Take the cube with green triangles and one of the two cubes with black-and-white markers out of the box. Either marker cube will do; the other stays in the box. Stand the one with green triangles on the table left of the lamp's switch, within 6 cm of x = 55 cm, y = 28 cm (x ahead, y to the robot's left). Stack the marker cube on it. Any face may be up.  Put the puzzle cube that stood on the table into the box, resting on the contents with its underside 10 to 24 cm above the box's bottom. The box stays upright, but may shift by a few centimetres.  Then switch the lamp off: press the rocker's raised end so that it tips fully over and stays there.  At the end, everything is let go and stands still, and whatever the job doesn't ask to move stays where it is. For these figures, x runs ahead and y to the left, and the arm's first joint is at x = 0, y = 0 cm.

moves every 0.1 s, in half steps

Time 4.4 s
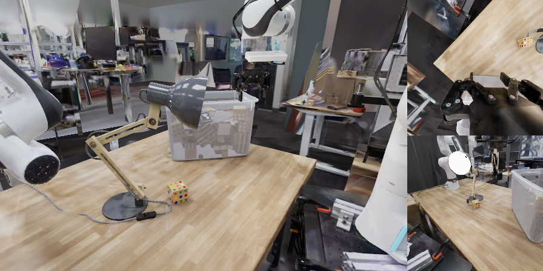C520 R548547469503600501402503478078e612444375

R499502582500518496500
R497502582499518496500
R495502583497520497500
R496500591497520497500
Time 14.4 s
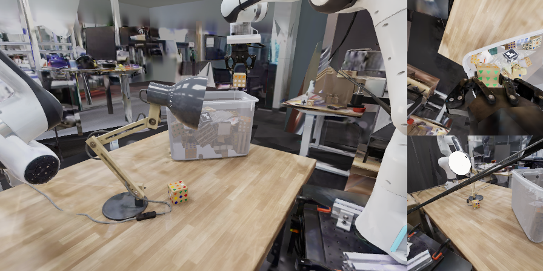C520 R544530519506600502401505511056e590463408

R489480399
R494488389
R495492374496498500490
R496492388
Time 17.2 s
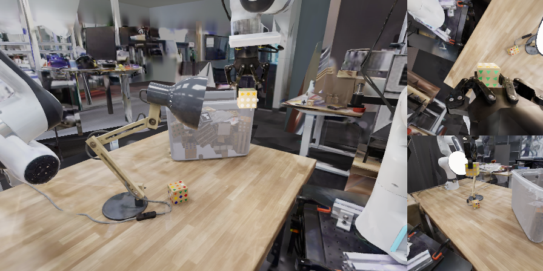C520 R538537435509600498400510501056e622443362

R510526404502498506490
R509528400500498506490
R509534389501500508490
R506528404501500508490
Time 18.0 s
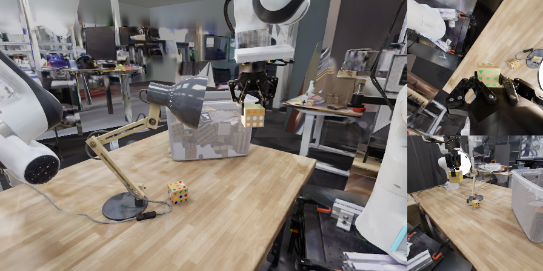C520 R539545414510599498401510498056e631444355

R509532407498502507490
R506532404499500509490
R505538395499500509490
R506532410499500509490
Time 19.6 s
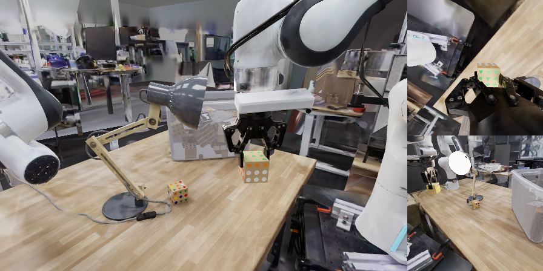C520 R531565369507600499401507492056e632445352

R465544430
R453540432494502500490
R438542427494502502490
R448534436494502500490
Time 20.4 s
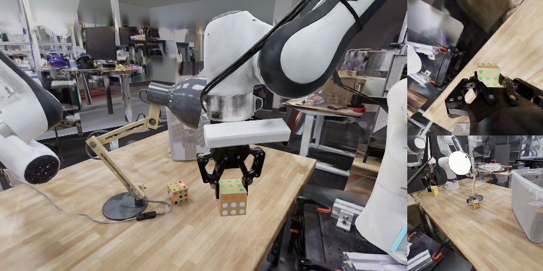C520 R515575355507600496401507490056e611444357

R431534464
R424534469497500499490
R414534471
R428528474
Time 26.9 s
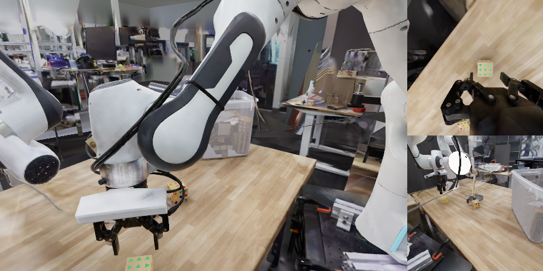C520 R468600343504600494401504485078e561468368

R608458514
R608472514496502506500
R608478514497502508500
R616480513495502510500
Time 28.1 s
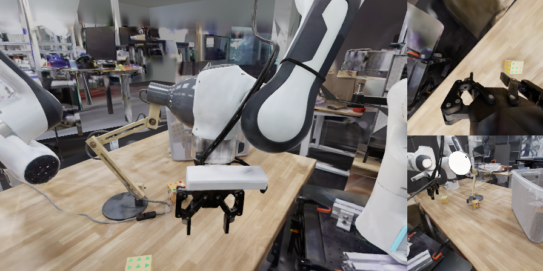C520 R505595349494599487401493487078e590448364

R588478535502502510500
R585480544502502512500
R582480552501504513500
R587482561499506513500
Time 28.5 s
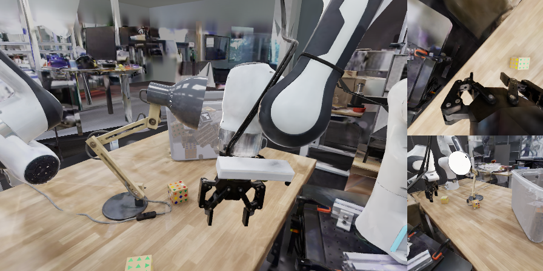C520 R516594354490598485401488490078e600445361

R573484551500504511500
R566486561499508509500
R559488565496512506500
R559490576494516507500
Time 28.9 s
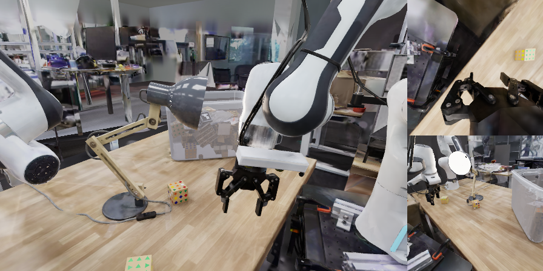C520 R524593362486598483401485494078e607444359

R549492561495514504500
R541494563493514503500
R536496566491514504500
R532498580489516504500
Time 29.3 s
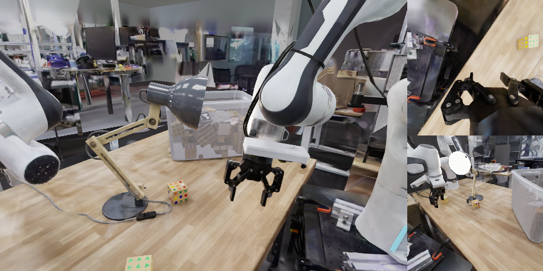C520 R530594375483597482402483503078e609444361

R527498565488512502500
R517502566488514502500
R507506568488514502500
R496510579486516503500
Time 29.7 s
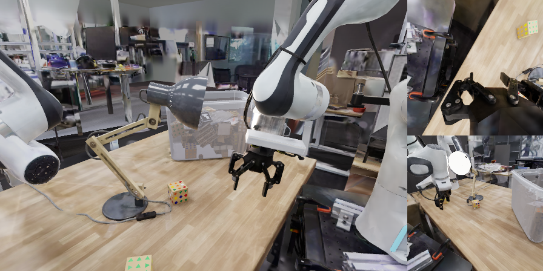C520 R533595386479596479402481511078e609444364

R493510565487512501500
R479516568485514501500
R467520570485514501500
R458524576485516501500
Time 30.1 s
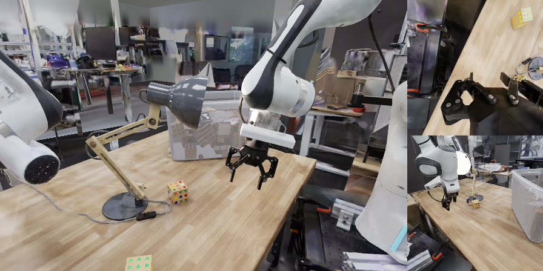C520 R532596397477594477404481519078e604445369

R455526573480518503500
R452528565475522507500
R452526555468526512504
R453524550465530515500
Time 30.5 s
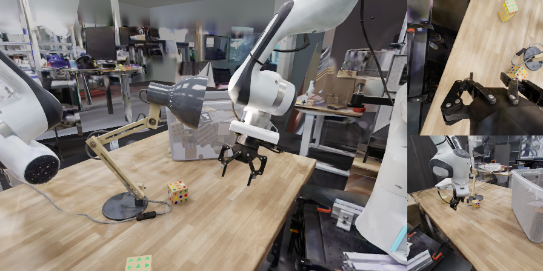C520 R526598406470590470408480532081e596447377

R451522546462532519500
R449520545460532519500
R446520544460532519500
R444522545460532519500
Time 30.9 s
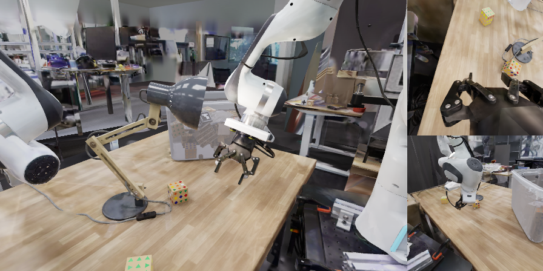C520 R520600412455580460417479551082e590452385

R442522544460534519500
R440524544461534521500
R437524543461534521500
R435524544461534521500
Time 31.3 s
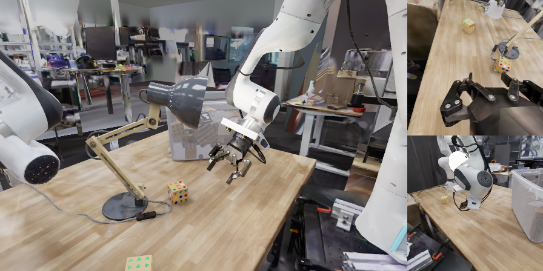C520 R512602419440567456429482568082e585458395

R433526543460534519500
R431526543460534519500
R447520531469524514500
R450518526471522513500
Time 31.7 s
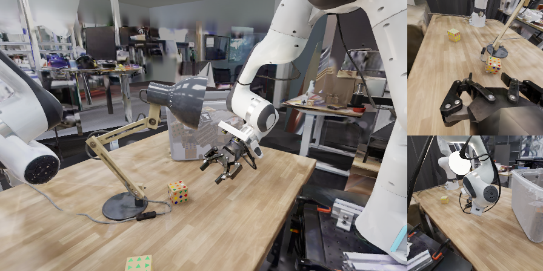C520 R504605425428555457441487580082e580465403

R450514521472520511500
R451510517472522511500
R460508513476518509500
R466508511477516507500
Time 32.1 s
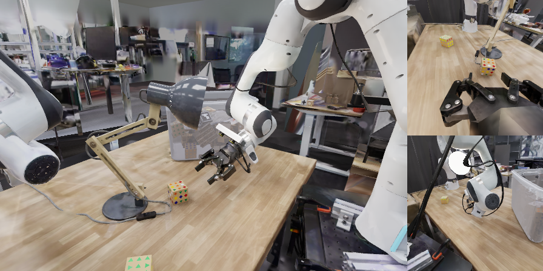C520 R499607427422547458449491585082e578470407

R469506510479514506500
R471504509479512506500
R471504509479512506500
R473504508481512505500
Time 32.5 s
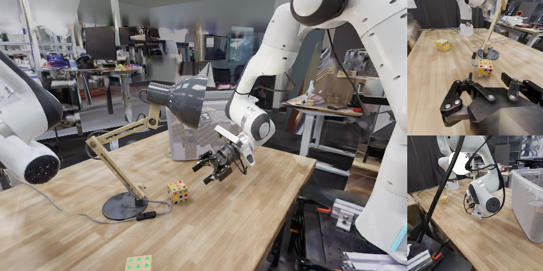C520 R496607429419543460453494588082e577472410

R475504507481512507500
R478504504483510506500
R484502502484508504500
R487500501486506503500
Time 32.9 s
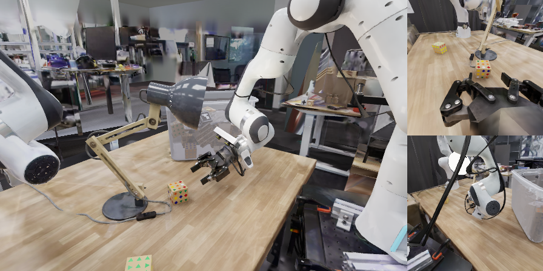C520 R494608430417540461456496590082e576474411

R491498499488506502500
R490496497488504502500
R492498497490504502500
R492498497489504500500
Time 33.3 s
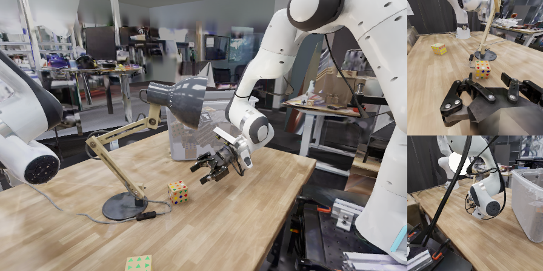C520 R493608430417539461456497590082e576475412

R495500498492504501500
R497500499494502500500
hold
hold
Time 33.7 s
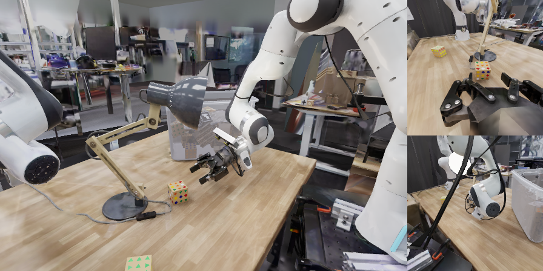C520 R492608430416537461458500591082e577476413

hold
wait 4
R488508492
R477518485
R464528477
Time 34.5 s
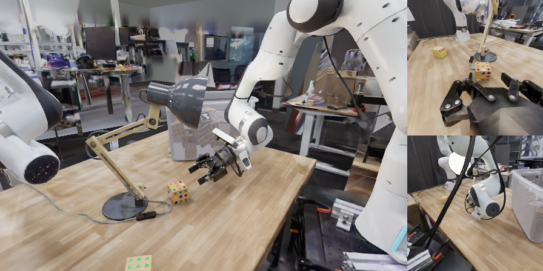C520 R491608429416536460457501590082e576476413

R455538477502498499500
R463536482
R467538487
R471538492505500496500
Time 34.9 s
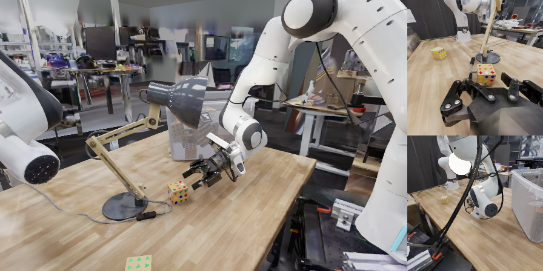C520 R486611425416535458456502590082e573480414

R472534494507500495500
R476532494507500495500
R479528495507500497500
R481526496507500497500
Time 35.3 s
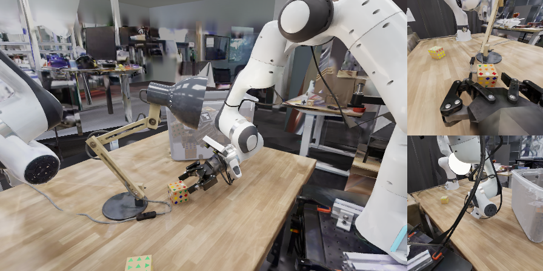C520 R482614424416535458455502590082e571482414

R483526496507500497500
R483526496507500497500
R483528496507500497500
R486524497507500497500
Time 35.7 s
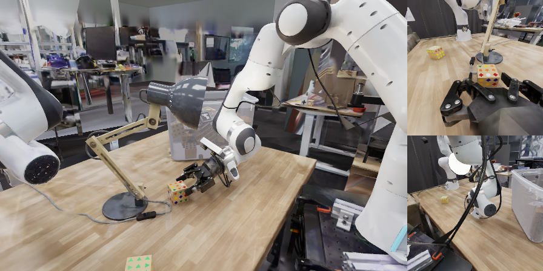C520 R480615423417535457455502589082e570484414

R491522499507500497500
R496518501507500497500
R499516503507502495500
R499514503507502495500
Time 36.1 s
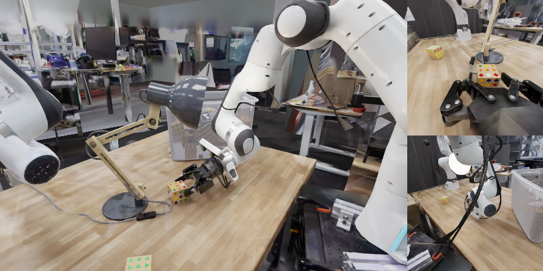C520 R479616423417535457455502589082e569485414

R499514503507502495500
R498510501506500498500
R499508498
R500504500
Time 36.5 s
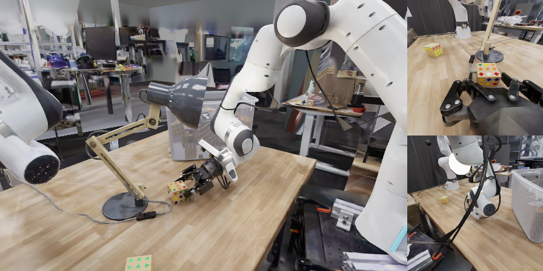C520 R479617423417537458455501589082e569485414

hold
hold
hold
hold
R501500502500500500460
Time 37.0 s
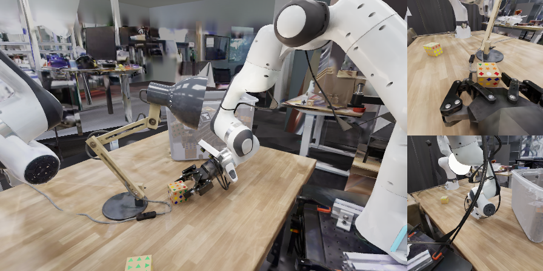C520 R479618423417537458455501589081e569485414

R501500502500500500460
R501500502500500500460
R501500502500500500460
R502500499500500500460
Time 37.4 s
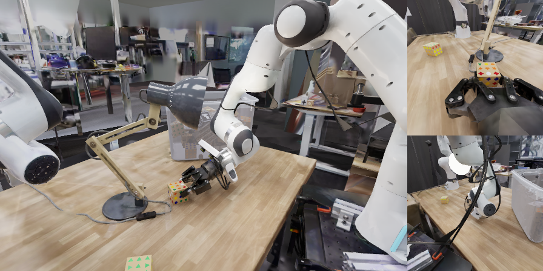C520 R479618423417537458455500589057e569485414

R502500499500500500460
R502500499500500500460
R502500499500500500460
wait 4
R510476505
R521452509
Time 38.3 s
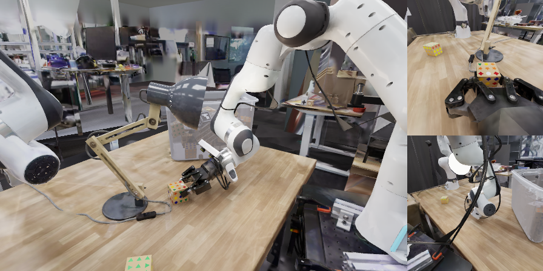C520 R479618423417538459455500590057e569484414

R536414521
R549374528502498499490
R558352536512490493490
R562342540523482487490
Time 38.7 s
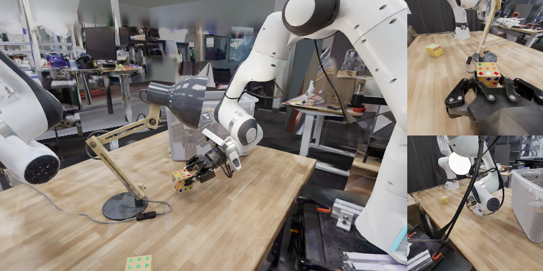C520 R484607430418541459454496589057e574476411

R562346545530476482490
R560356546536476476490
R558368546538476475490
R558378544539476474490
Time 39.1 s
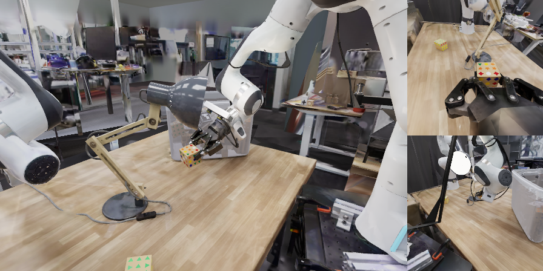C520 R491588441428555459442484580057e583463402

R558382544539476474490
R559386548539476474490
R557386553539476474490
R554386558542478475490
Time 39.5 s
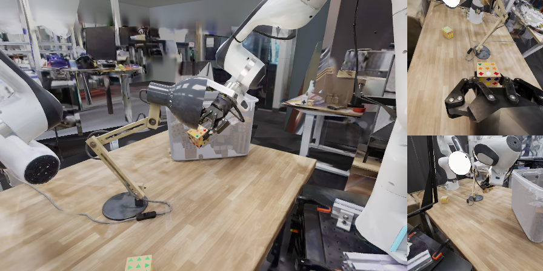C520 R498572450440571463430476567057e590454393

R549388562542478475490
R548392563542478475490
R545398562542478475490
R546402564543478477490
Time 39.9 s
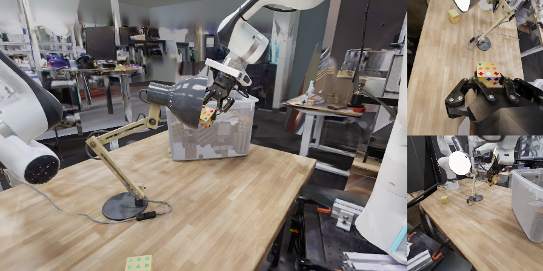C520 R505557460453584474420471552057e597450388

R545408562543476477490
R545414562542476475490
R543420563540478476490
R542426561540478476490
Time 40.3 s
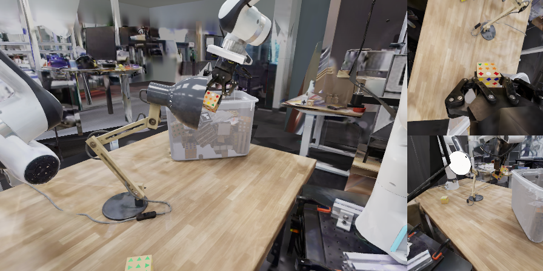C520 R510547469463592486412470537057e600448385

R542432561540478476490
R542436561542476475490
R543440567539480479490
R543440574533482481490
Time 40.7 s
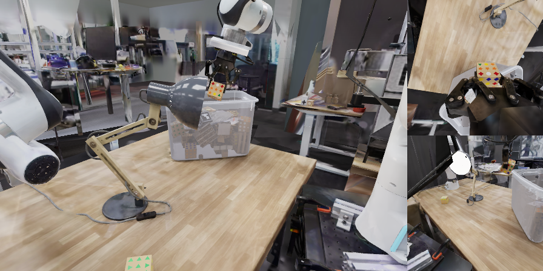C520 R516537480475597503405475519057e602447383

R537452563527486486490
R540460570525484486490
R543468578526482484490
R545474590530480482490
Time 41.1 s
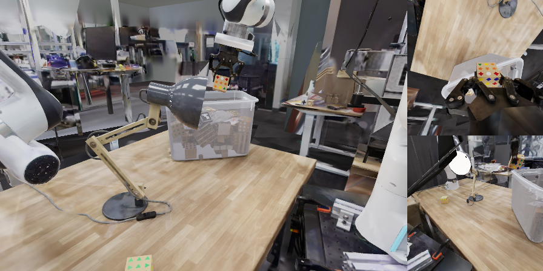C520 R521532489481597513403479510057e602447384

R542490599532480482490
R540506605533480481490
R536516600530480482490
R533528599531480480490
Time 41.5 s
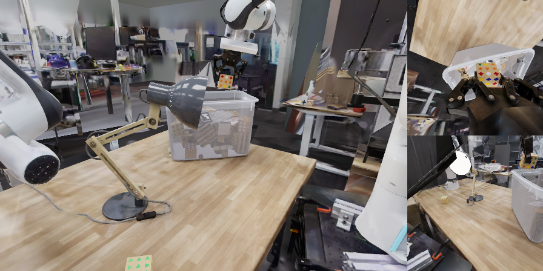C520 R526532502486596526401485499057e601449386

R533532599533478479490
R526528586531480480490
R524538581528480483490
R524548579526482484490
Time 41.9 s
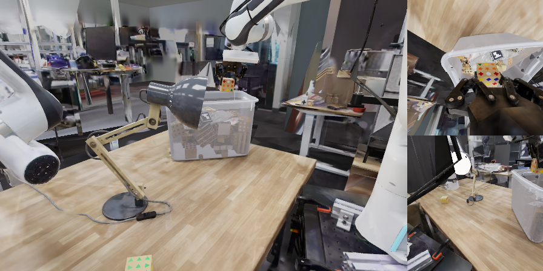C520 R530538514490592538401494489057e597451391

R523544566520484486490
R520556559514488491490
R514566553508492493490
R512564549507494495490
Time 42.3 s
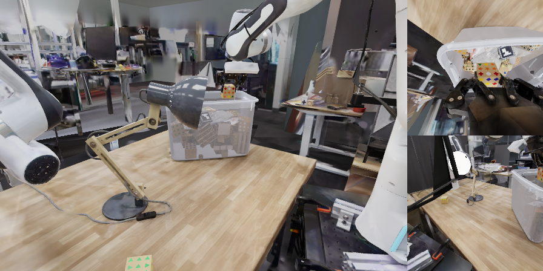C520 R532547521492590543401498485057e593454396

R506572545505496496490
R500578545
R496574540
R493570537
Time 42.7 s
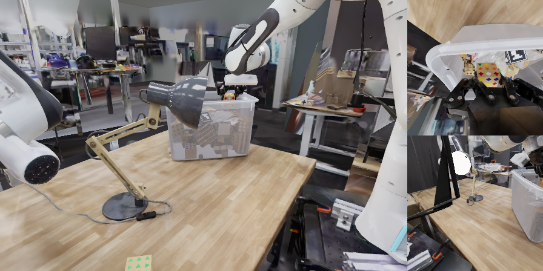C520 R533559525493589544401500485057e589459401

R491564533
R494544528
R494532524
R494522519
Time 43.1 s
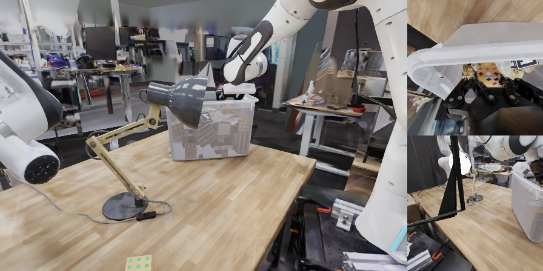C520 R533567528494589544401500485057e586463405

R495520515
R494522513
R494516511
R495518510
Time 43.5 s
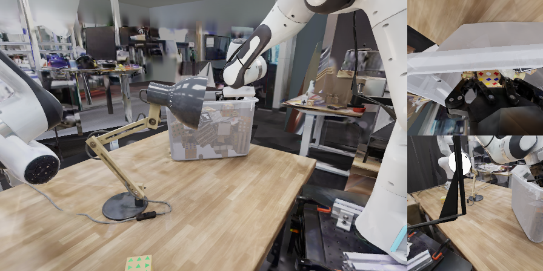C520 R532570528494589545401501485057e585464406

R495516510
R495516510
R495518510
R495518508
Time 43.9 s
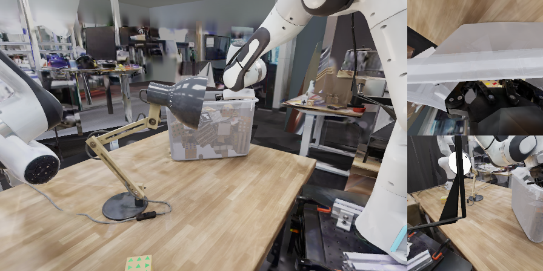C520 R532573529494589545401501485057e584465407

R495520508
R497514508
R496514506
R496514506
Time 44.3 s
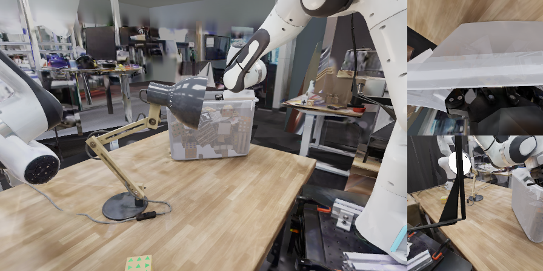C520 R532573529494589545401500485057e584466407

R495514504
R495514504
R495514504
R497514503
R498512501
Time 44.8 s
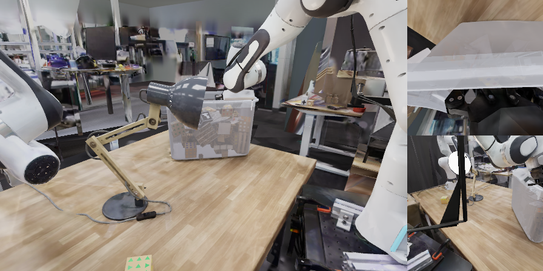C520 R532573530493589545401500484057e584466408

R500512500
R500512500
R502512499
R501512497
R502508499
R502502499
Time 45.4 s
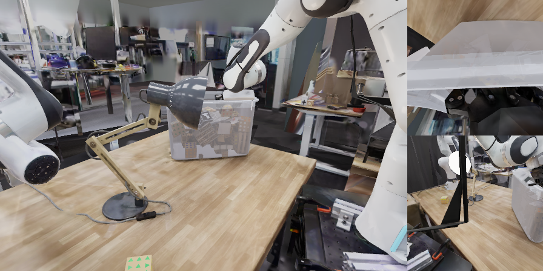C520 R532573530492589545401500484057e584466408

R502502499497500499521
R504502499497500499521
R504502499497500499521
R504498500499500498514
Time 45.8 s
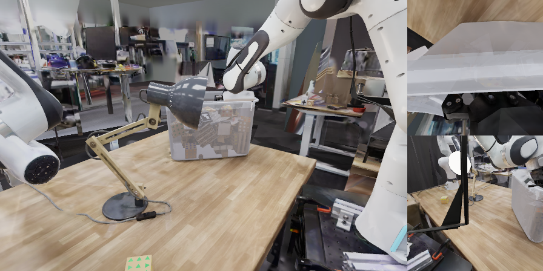C520 R532575530492589544401500483076e584467409

R503490501
R503484501
R503484501
R504488499
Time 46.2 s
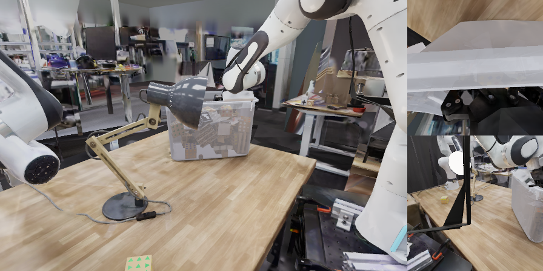C520 R531575530492589545401500483078e584467409

R507492495
R509494495
R509494495
R506494493
